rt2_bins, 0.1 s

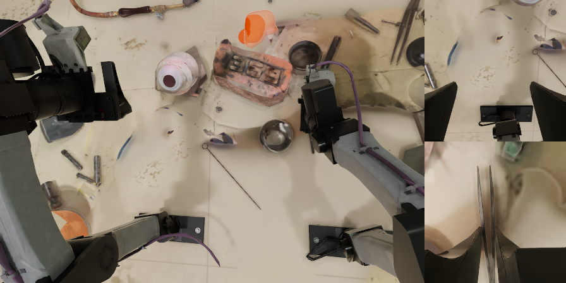R 336 -154 18, 59 2 -81, 5 -100 1, 15. L 275 293 308, 49 -1 -87, -1 -100 0, 87. Camera 110 -29 732, 21 21 -96, 5 -98 -21

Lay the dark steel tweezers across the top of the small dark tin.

0 131 131 135 130 123 128 255 128 128 128 128 128 128 0
